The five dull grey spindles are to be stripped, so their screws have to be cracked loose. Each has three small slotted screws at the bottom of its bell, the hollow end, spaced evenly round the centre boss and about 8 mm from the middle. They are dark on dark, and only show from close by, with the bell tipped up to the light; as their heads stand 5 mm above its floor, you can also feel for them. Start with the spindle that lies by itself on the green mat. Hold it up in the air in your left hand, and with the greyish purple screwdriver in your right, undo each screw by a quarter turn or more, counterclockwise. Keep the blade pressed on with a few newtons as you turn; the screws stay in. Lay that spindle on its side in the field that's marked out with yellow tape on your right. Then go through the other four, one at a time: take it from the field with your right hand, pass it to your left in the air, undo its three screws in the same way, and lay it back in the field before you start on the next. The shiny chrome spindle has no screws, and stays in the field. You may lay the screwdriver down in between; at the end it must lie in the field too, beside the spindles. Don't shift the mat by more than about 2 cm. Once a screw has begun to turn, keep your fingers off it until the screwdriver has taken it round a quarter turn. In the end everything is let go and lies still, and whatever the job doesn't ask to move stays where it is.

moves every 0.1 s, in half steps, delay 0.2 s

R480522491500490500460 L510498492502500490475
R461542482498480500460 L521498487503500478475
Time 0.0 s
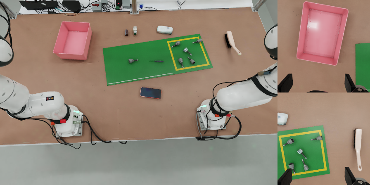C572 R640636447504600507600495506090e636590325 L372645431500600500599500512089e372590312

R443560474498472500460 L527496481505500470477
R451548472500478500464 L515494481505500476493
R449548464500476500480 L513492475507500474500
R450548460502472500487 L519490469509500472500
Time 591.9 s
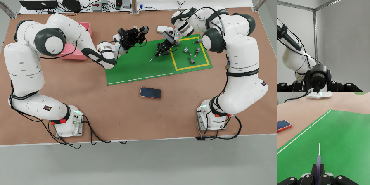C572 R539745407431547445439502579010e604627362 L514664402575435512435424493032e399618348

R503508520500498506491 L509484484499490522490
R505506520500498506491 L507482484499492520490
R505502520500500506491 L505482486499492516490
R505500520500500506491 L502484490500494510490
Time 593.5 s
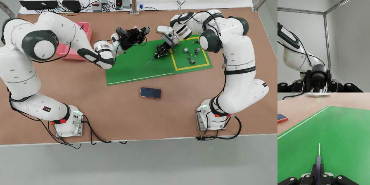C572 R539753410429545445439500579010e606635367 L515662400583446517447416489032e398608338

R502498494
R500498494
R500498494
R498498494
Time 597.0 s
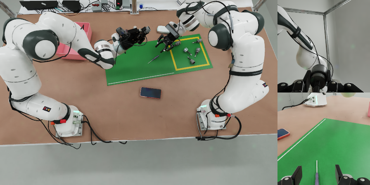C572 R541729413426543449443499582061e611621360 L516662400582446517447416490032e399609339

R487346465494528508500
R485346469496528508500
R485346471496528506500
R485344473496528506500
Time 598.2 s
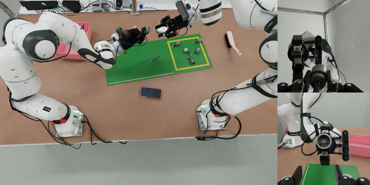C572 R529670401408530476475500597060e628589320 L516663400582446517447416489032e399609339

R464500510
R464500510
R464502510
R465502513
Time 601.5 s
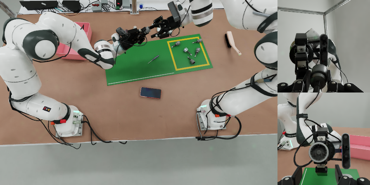C572 R519670400408531476475500597060e624590322 L516663400582446517447416489032e399609339

hold
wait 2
R504494502505500484516
R508488504509500468516
R512482506514500455515
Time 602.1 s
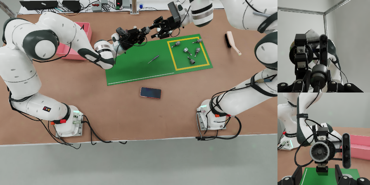C572 R519671400408531476475501597061e625590321 L516663400582446517447416489032e399609339

R508470508516500449500
R506466510518500447500
R503472512518500447500
R501478516518500447500
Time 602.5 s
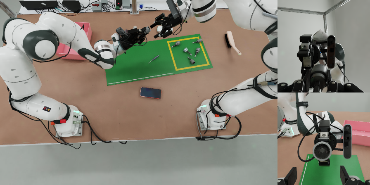C572 R523669400417550477475502597076e627588317 L516663400582446517447416489032e399609339

R499484520518500447500
R497484522518498447500
R495484524518498447500
R493482522518498447500
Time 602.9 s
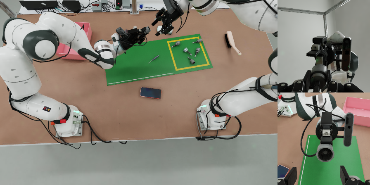C572 R525664399434573482475502597076e629587312 L516663400582446517447416489032e399609339

R493482520516498447500
R491486522514498447500
R487488525512498446500
R485494529512498446500
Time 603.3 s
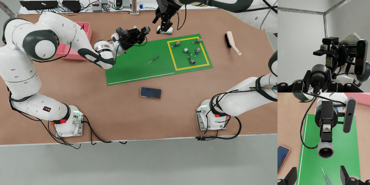C572 R527661399457590489475500597076e627587311 L516663400582446517447416489032e399609339

R481496531514498447500
R473504529510498458500
R467510527507498470500
R467516525505498478500
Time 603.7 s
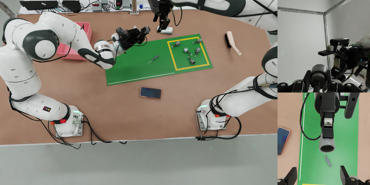C572 R528658399482598495475500597076e622588315 L516663400582446517447416489032e399609339

R469518523505498482500
R465520519505498486500
R461522514502498490500
R460522510502498492500
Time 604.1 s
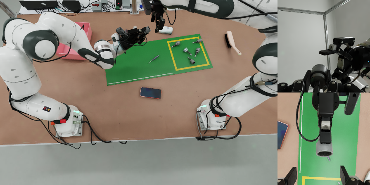C572 R525659400491600497475501597076e617590318 L516663400582446517447416489032e399609339

R463522512502498494500
R465522513502498494500
R473516515504498494500
R471516517504498494500
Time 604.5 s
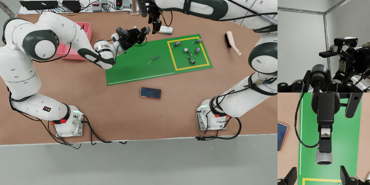C572 R522662399493600497475501597076e615592320 L516663400582446517447416489032e399609339

R469516517504496494500
R467518515504496496500
R467518515504498496500
R471516517504498496500
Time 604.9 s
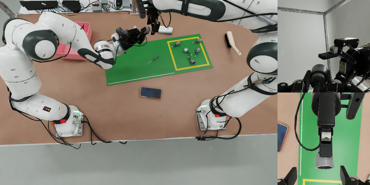C572 R520663398493600497475502597076e614592321 L516663400582446517447416489032e399609339

R475514519504498496500
R477512521504498496500
R477510521504498496500
R479510521504498496500
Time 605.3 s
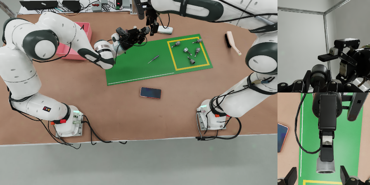C572 R519664398494600496475502597076e613592321 L516663400582446517447416489032e399609339

R479510519504498496500
R481510517
R486506511
R494502508
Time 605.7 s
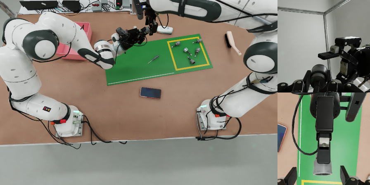C572 R518664399494600497474501597076e612593322 L516663400582446517447416489032e399609339

R502498504
R506494500
R508494496
R508496494
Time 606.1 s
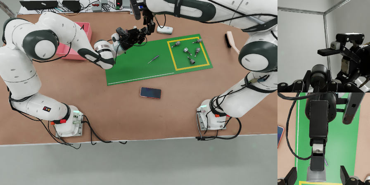C572 R516665401495600498474500597076e609595324 L516663400582446517447416489032e399609339

R506498494
R506500494
R504498494
R504498494
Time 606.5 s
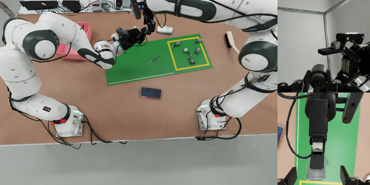C572 R516665401495600498474501597076e609595324 L516663400582446517447416489032e399609339

R504498496
R504500496
R504502496
R504502496
R504504496
R502504498
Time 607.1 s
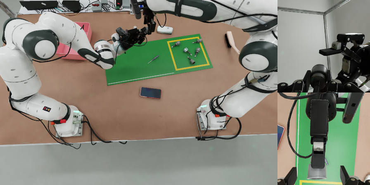C572 R516664401495600498474501597076e610594324 L516663400582446517447416489032e399609339

hold
hold
hold
R498500502502500502460
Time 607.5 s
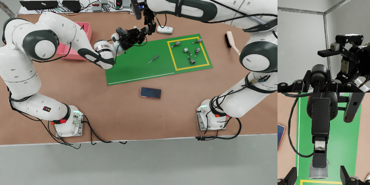C572 R517665400496600498474501597076e610594323 L516663400582446517447416489032e399609339

R498500502502500502460
R498500502502500502460
R498500502500500500460
R498500500500500500460
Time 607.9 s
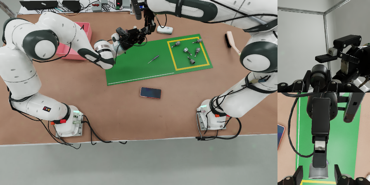C572 R517665400495600498474500597041e610594323 L516663400582446517447416489032e399609339

R498500500500500500467
R498500500500500500467
R498500500500500500467
hold
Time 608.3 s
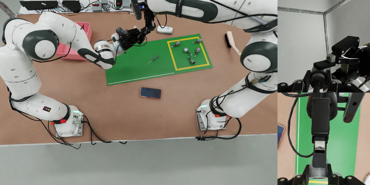C572 R517665400495600498474500597033e610594323 L516663400582446517447416489032e399609339

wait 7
L500500500500500500533
L500500500500500500533
L500500500500500500533
L500500500500500500524
L500502500500500500512
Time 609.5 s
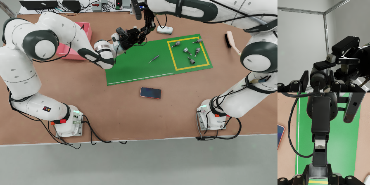C572 R517665400495600498474500597033e610594323 L516662400582446517447416489046e399609339

R502500504
R502500504
R502500504
R502500504
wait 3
R524484507500502498490
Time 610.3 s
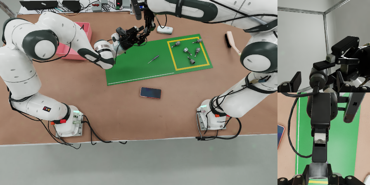C572 R517665400495600499474500597033e611594323 L516662400582446517447416489064e399609339

R547468514500504496490
R571450519500506494490
R566452513500504496490
R572450511500504496490
R580456511500502494490
R592460512500500492490
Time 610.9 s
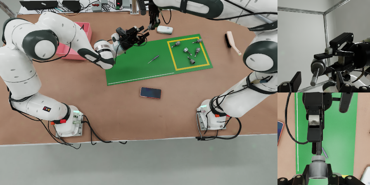C572 R524660404497600499478500598033e613593322 L516662400582446517447416489064e399609339

R572472507500498494490
R570504503498488500490
R570534499496480504490
R578556497494472508490
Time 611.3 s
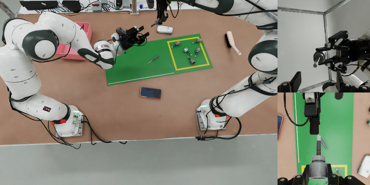C572 R534655407499600500481500598033e617591320 L516662400582446517447416489064e399609339

R560548495494478508490
R557550488492478512490
R553552486491476514490
R557558486491474516490
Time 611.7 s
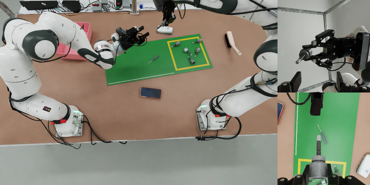C572 R544662410499600498471502596033e620590319 L516662400582446517447416489064e399609339

R547546486493480514490
R549548486493480514490
R551550486491478516490
R557558488491474518490
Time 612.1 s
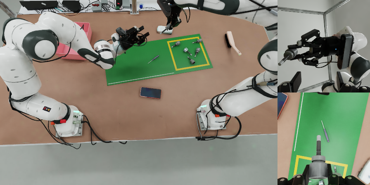C572 R552671411496600495462503592033e623589318 L516662400582446517447416489064e399609339

R544544490493480516490
R546546490493480514490
R546548490493478516490
R550556490493474518490
